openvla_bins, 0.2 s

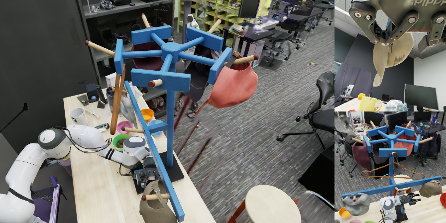R -62 334 865, 13 52 -84, -98 -3 -17, 60. Camera 1039, 0 -75 -67

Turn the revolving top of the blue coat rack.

127 129 128 128 128 128 176
